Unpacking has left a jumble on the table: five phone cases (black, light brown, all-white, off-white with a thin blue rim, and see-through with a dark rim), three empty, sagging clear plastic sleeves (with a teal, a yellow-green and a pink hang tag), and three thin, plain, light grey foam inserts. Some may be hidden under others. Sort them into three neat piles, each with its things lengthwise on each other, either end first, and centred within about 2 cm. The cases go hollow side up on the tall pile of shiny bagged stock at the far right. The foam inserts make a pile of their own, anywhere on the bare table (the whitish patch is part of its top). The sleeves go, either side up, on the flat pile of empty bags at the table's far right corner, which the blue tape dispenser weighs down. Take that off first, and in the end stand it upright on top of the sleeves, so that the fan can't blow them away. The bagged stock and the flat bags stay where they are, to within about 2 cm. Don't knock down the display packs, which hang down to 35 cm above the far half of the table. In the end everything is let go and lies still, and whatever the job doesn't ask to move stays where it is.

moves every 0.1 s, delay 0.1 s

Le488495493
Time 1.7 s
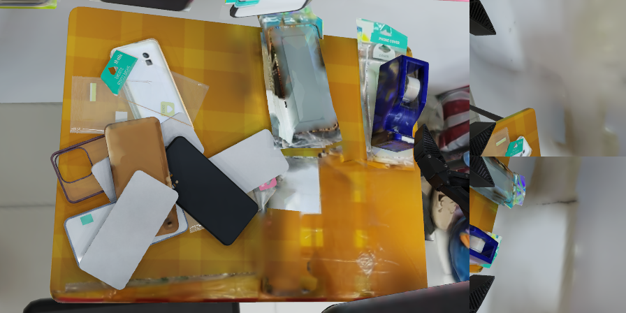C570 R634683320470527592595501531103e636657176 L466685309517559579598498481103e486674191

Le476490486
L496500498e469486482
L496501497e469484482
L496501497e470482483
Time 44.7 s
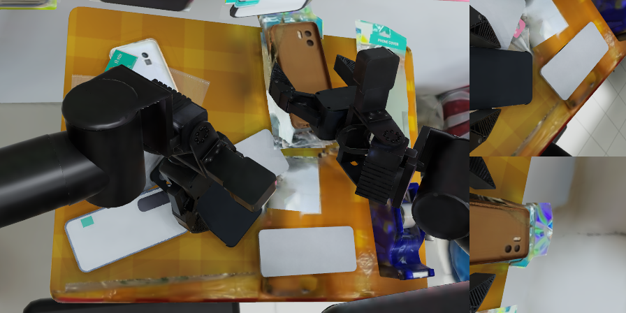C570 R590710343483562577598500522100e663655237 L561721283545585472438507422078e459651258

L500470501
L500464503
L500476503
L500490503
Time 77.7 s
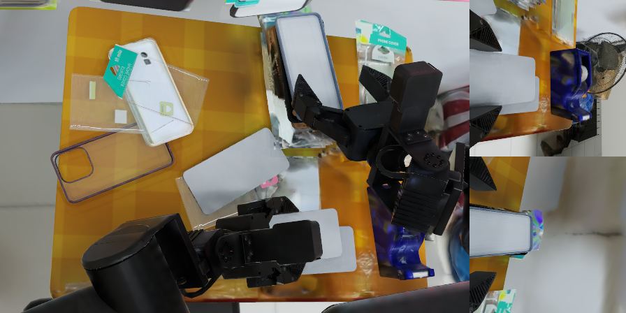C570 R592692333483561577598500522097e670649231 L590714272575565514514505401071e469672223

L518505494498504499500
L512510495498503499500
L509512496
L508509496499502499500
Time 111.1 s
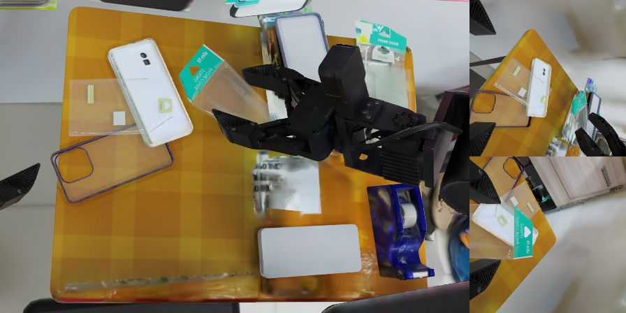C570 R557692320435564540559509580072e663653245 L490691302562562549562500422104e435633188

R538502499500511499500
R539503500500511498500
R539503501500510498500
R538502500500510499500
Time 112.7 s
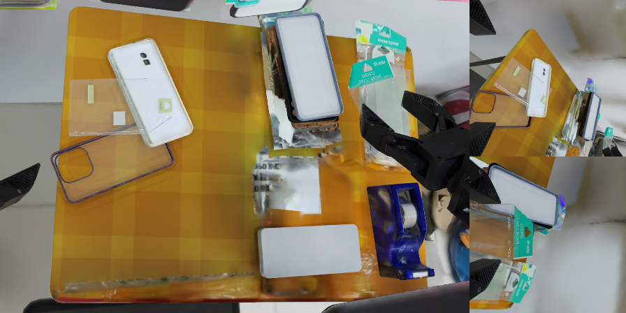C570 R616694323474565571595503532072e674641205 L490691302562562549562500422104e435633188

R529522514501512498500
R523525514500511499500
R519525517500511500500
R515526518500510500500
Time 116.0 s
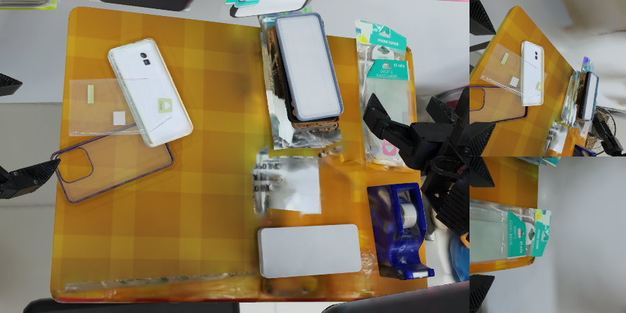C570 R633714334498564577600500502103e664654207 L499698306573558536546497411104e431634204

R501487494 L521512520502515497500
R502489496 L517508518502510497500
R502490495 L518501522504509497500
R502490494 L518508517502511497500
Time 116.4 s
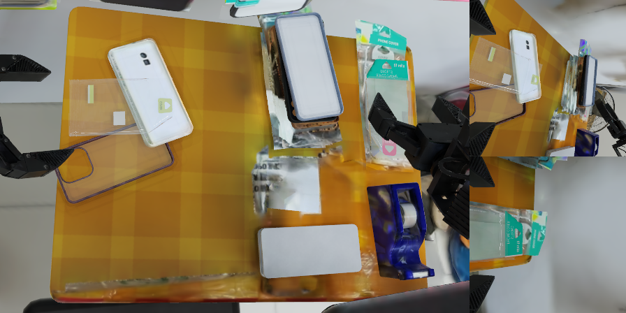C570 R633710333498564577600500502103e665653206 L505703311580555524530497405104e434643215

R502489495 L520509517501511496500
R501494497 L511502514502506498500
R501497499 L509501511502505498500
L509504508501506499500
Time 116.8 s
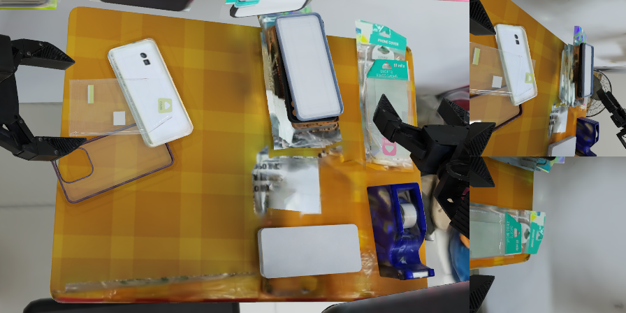C570 R633707331498564577600500502103e666652204 L511706315584552514518497402104e441651224

L510505508500505498500
L508502508501504498500
L506503506501504499500
L506503504500503500500
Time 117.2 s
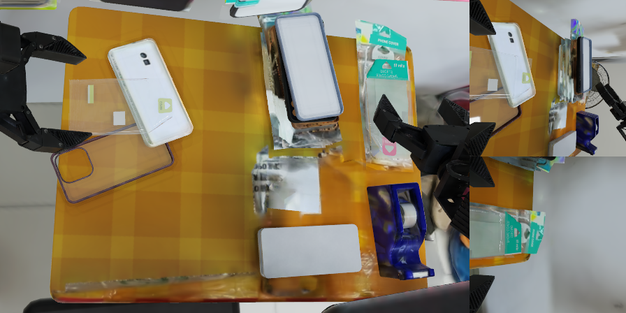C570 R634707331499564577600500502103e666652204 L514708318586550508511498401104e445655230

L506503504500503500500
L505503504500503499500
L505502504501503499500
L504502503
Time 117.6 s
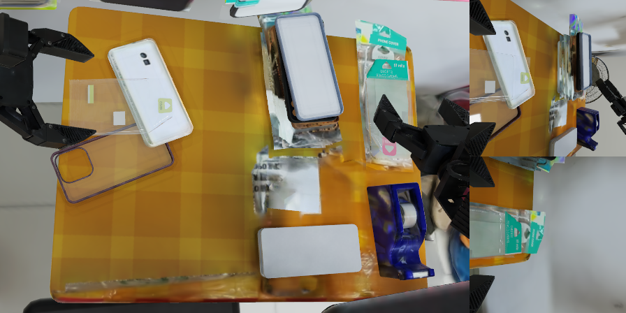C570 R634707331499564577600500502103e666652204 L516709319587549505507498400104e448656233

L502501502
hold
hold
hold
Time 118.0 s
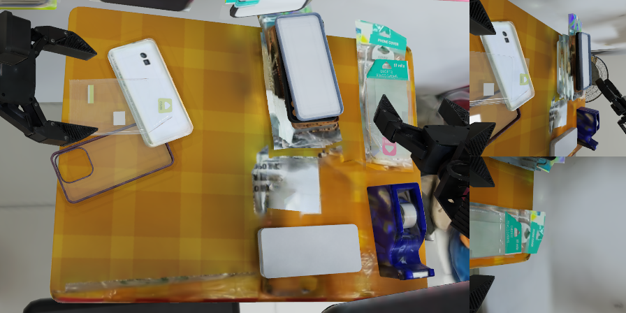C570 R634707331499564577600500502103e666652204 L517709320587549504506498400104e449657234

hold
L505512499501501499500
L510524499503501498500
L511527499
L507523500
L503514501
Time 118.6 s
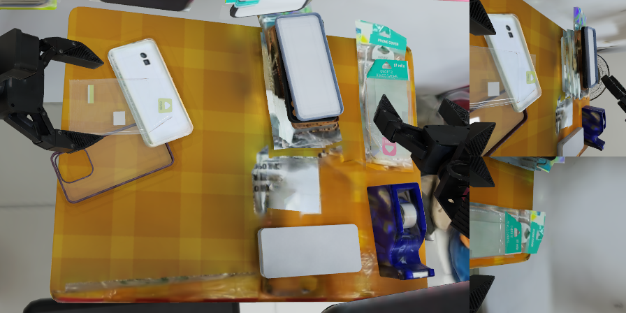C570 R634707331499564577600500502103e666652204 L519717319588547504504501400104e453660236

L501507501
L500502502501499500469
L500501501501499500469
L500500500500500500473
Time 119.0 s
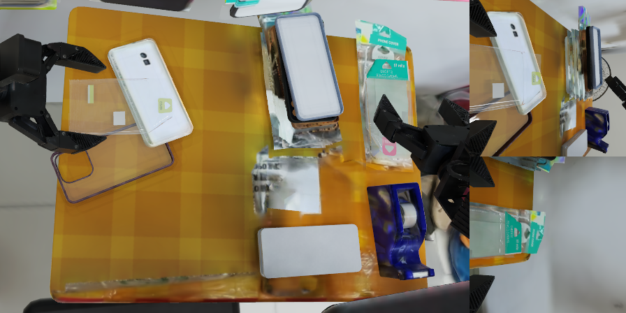C570 R634707331499564577600500502103e666652204 L520720319588547505505501400093e455661237

L500499500500500500487
L500490501
L499482501
L498470501
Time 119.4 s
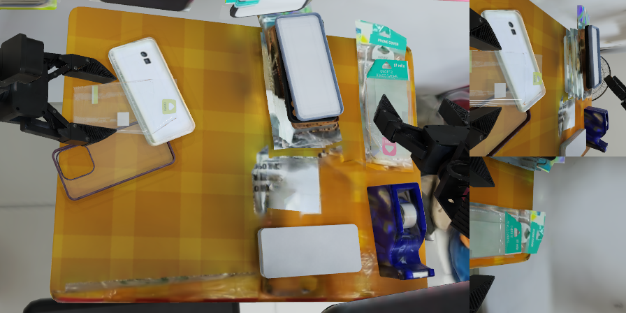C570 R634707331499564577600500502103e666652204 L520718319588547505505501400074e454660236

L498465501
L499477501
L498492501
hold
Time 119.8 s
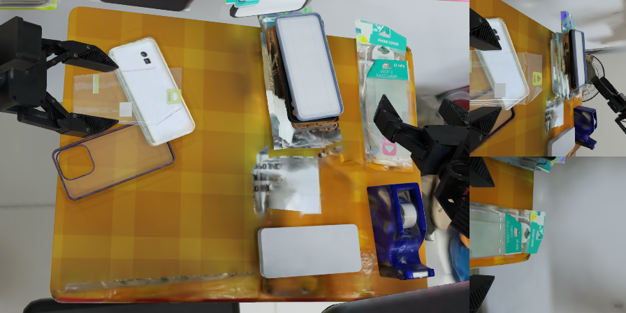C570 R634707331499564577600500502103e666651204 L520708319588547505505502400074e449658234

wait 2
R493498497499495500500 L503498498
R486496494499490500500 L507497496500500501500
R479493491499485499500 L513495494500500502500
R475492487499482498500 L515495492500500503500
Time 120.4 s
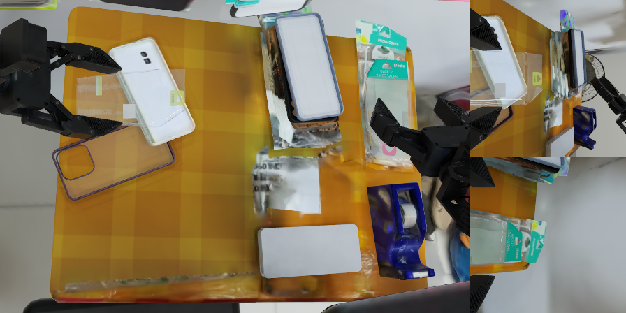C570 R629706330491565575599500512103e669649205 L522707319588548505506501400074e449657233

R473491487499481497500 L517496490
R473492486499481498500 L517497490499501503500
R472492487499481498500 L517497490499500503500
R473492487499481498500 L517494491500500503500
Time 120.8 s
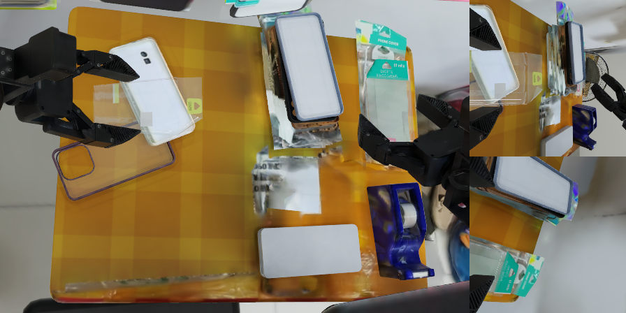C570 R618702325473567569592498538103e675640208 L528706316586551505506501400074e448657231

R472491487499481498500 L517496490
R473491487499481498500 L517496490500501502500
R472491487499481498500 L517496490499501503500
R472491488499481498500 L517495491
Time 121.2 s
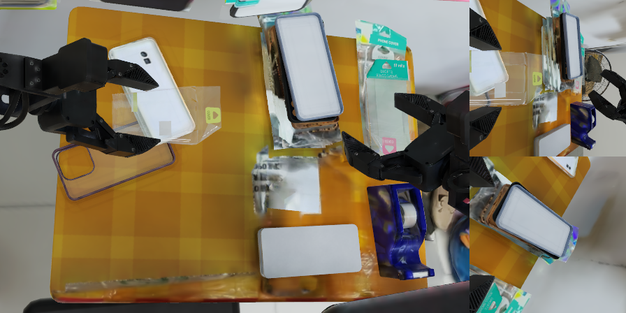C570 R607699319457569558579497561103e680633214 L534704312584554505506500400074e447656230

R471490488499480498500 L517494492500500502500
R472490488499480498500 L517495492500500503500
R472490489499481498500 L518494491
R472490489499481498500 L519494491501500502500
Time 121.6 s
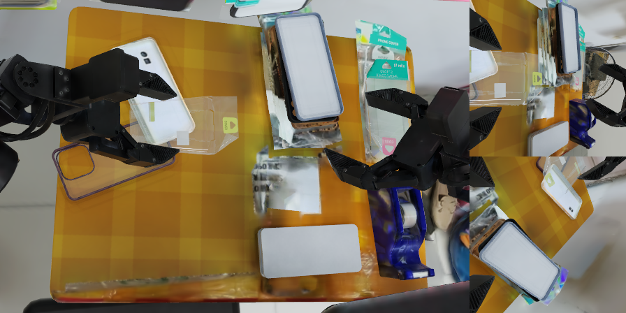C570 R595696313444571543559497581103e683626224 L541702309582557505506500400074e447657230

R473489490500480498500e496503523 L518494492500500503500
R473489491500481499500 L519494491
R470488491500481500500 L518493493501501502500
R469487491500481499500 L518494492500500503500
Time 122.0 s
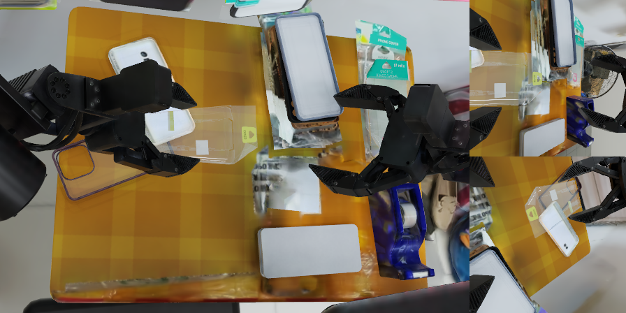C570 R584693308437574524534498594103e682627234 L547700305580560505507500400074e448658231

R471488492500483499500 L517493492
R474488493500485500500 L515493494501501501500
R480491494500488500500 L512496495
R489495499501494500500 L508497498
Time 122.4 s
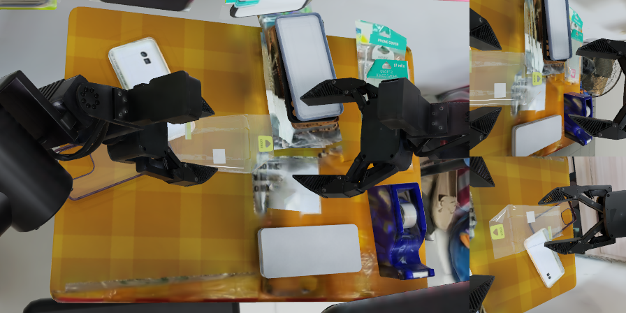C570 R574689304434575508511499599103e677634242 L553699302578563505507500400074e450659233

R491496498500495500500 L506498498500500501500
R491497496499494500500 L505498498
R490497497500494500500 L507497497
R492498499500495500500 L505498498
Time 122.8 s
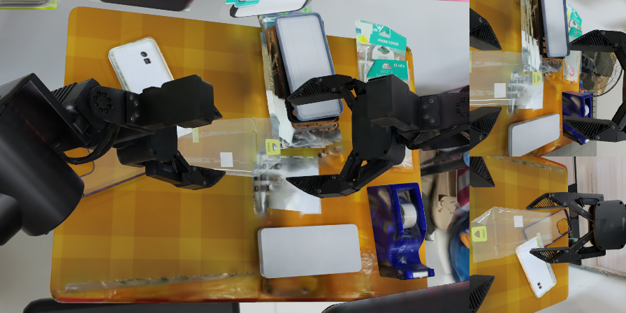C570 R570688302434575502503499600103e675636246 L555698301577563505507500400074e451659234

R493498498500496500500 L505498499
R494498499500496500500 L504498499500500501500
R493498498500496500500 L504498499
R493498498500496500500 L505498499
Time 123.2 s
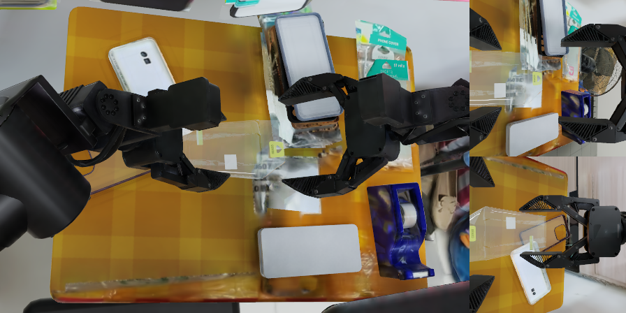C570 R568687301434575498497500600103e673637248 L556698301577564505507499400074e452660234

R495498498 L504499499
R498499500 L502499499
hold
hold
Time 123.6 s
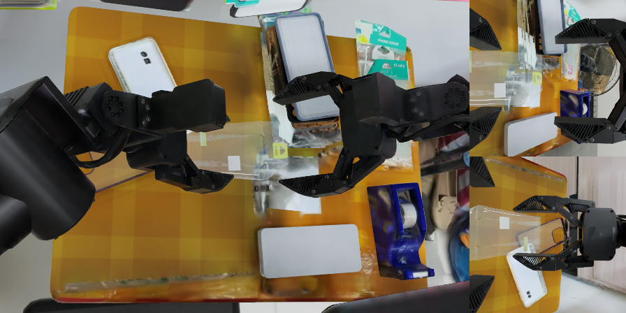C570 R566687301434575497494500600103e672638250 L557697300577564505507499400074e452660234

hold
R495507500
R491514501
R487521500
R486525500
R490525499
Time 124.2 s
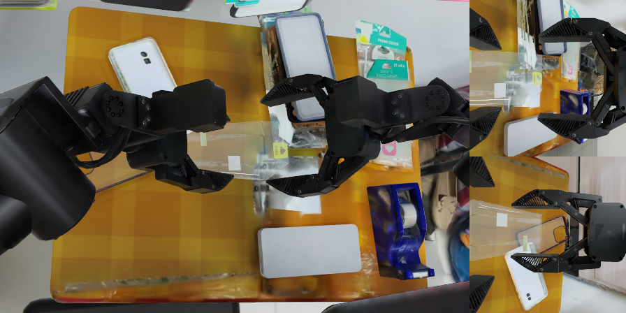C570 R563693302435576497494499600103e670641251 L557697300577564505507500400074e452660234

R494522498
R498515499
R499509498
R500504499500500500470
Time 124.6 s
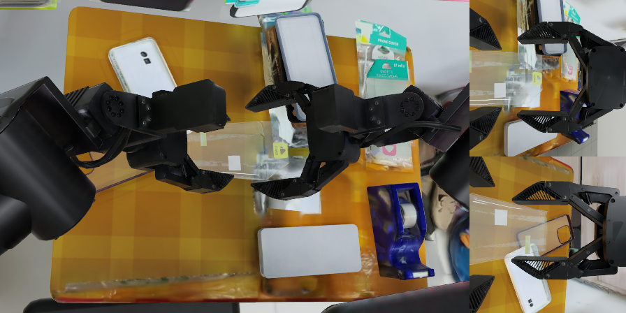C570 R561700302434575497494499600103e668644251 L557697300577564505507500400074e452660234

R500502499500500500470
R500501500500500500474
R500501500500500500487
R500501500500500500490 L500500500500500501530
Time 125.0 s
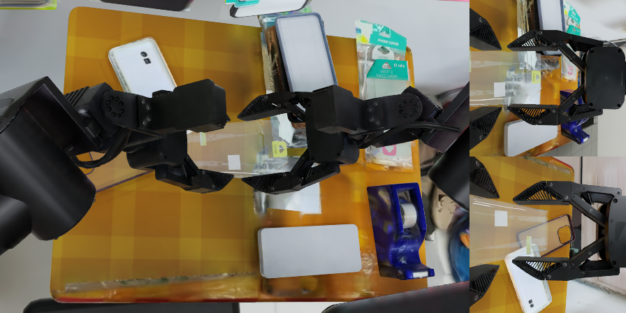C570 R561700302434575497494499600083e668644250 L557697300577564505507500400073e452660235

R500500500500500500490 L500499500500500501530
R500500500500500500490 L499489500500500500524
L496482500500500500510
R509498500 L484476501501498500500
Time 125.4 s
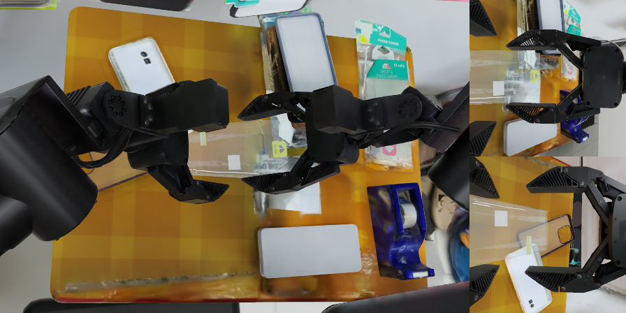C570 R561700302434575497494499600083e668644250 L557695300576565505507499400103e452659235

R518496501 L473476501501496500500
R523496503 L470479500500496500500
R528495505500502499490 L476490499500496500500
R535495507500505499490 L482499500500496500500
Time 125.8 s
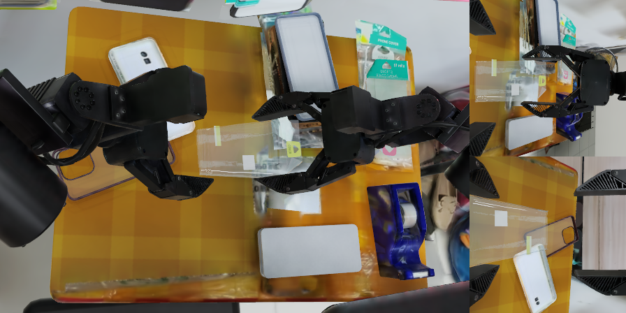C570 R567699302434575496494500600083e672640247 L548686300577564509511500401104e447656232

R537495508500506499490 L486503499499496500500
R534498510500511500490 L484502499499495500500
R531500514500517500490 L481502499500495500500
R530501514499519499490e513480482 L480503499500495500500
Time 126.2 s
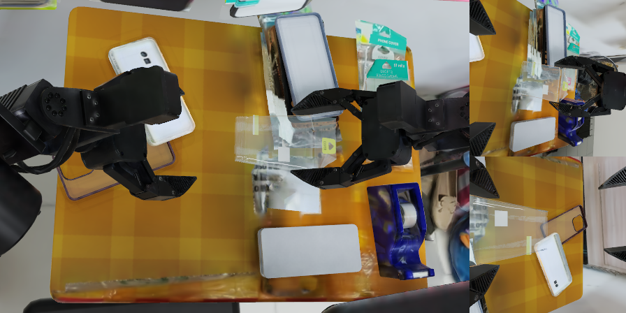C570 R580697305434575505507499600083e679630241 L542686301576563513517500401104e444654226

R529500513500518499490e511479484 L479504499499494500500
R528500512500518499490 L480503499499494500500
R529502511499518499490 L480503499500495501500
R529501512499518499490 L480503498500495500500
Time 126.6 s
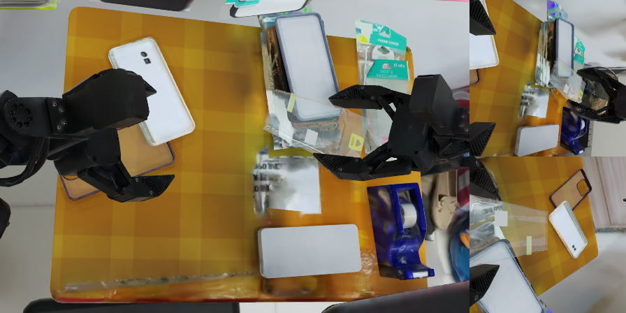C570 R591697311438575523534500594083e683620236 L535687301575563519524500403104e441651219

R530502512500518499490 L479503498500494500500
R530502512500518499490 L479505498499494500500
R531504510499518498490 L480504498499495500500
R531505510499518498490 L480504499499495500500
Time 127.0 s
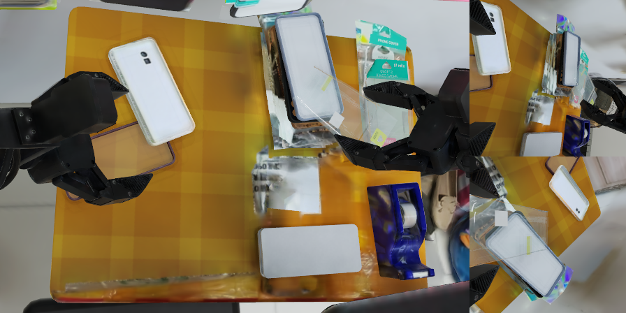C570 R602696317446574539558500581083e685603237 L527687301574563525531501405104e438649212

R530504511499518499490 L479504499499494500500
R529501513499518499490 L479504498499494500500
R528499514500518499490 L479504498499494500500
R527500514500518500490 L480503499500494500500
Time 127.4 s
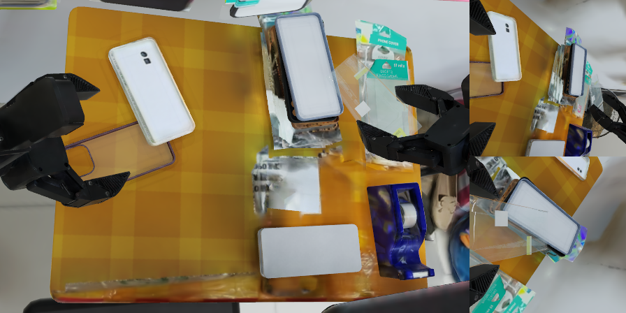C570 R614698322459576551578500563083e685594239 L519688301572563530538501408104e438647206

R526502513500518500490 L481503499500494500500
R524506512500518500490 L480504499499495500500
R520509511500518500490 L480504499499495500500
R517515509500519500490 L479503499499494500500
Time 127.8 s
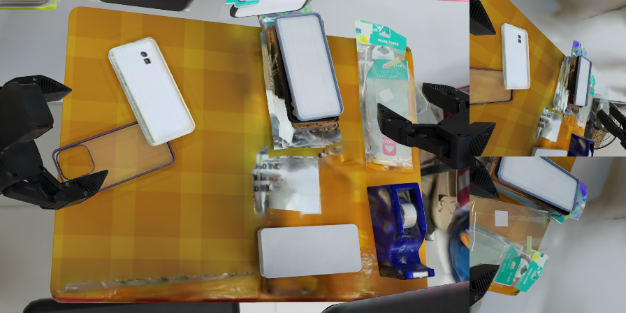C570 R625699327474576560592499540083e685595238 L512689302570563536545501411104e438646199

R514519508500518501490 L480503498500494499500
R511524506500518501490 L480503499500494499500
R511526507500519501490 L479504499499494500500
R505528505500513502490 L481503499499495500500
